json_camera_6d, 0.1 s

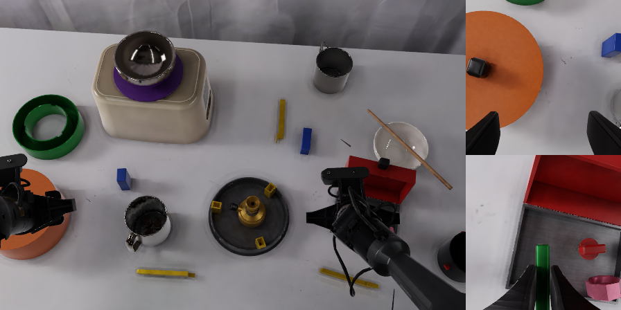R 230 117 956, 19 5 98, 98 -2 -19, 11. L -337 94 837, -7 4 100, 99 -15 7, 67. Camera 981, 0 -44 -90
{"right": {"position": [0.230, 0.117, 0.956], "rotation": [-0.012, -0.999, 0.051, 0.981, -0.021, -0.193], "gripper": 0.011}, "left": {"position": [-0.337, 0.094, 0.837], "rotation": [-0.157, -0.987, 0.032, 0.985, -0.155, 0.073], "gripper": 0.067}}

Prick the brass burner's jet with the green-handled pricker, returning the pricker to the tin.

{"right": {"position": [0.241, 0.100, 0.972], "rotation": [0.182, -0.983, 0.035, 0.976, 0.176, -0.126], "gripper": 0.000}, "left": {"position": [-0.337, 0.094, 0.837], "rotation": [-0.157, -0.987, 0.032, 0.985, -0.155, 0.072], "gripper": 0.068}}
